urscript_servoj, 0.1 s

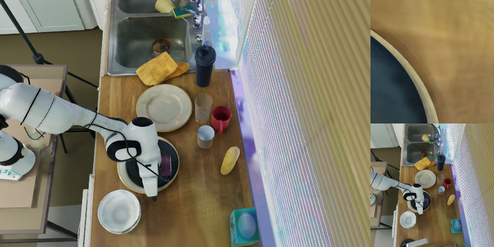R joints -16 23 1 -107 -42 134 58, 624 -252 50, 3 -50 -86, 2 -86 51, 40. Camera 715 -569 1207, 4 47 -88, 100 -8 0
servoj([-0.2805, 0.4036, 0.0241, -1.8633, -0.7301, 2.3474, 1.0089])
rq_move(127)

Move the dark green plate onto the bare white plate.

servoj([-0.2934, 0.4199, 0.0396, -1.8611, -0.7436, 2.4389, 0.8541])
rq_move(129)
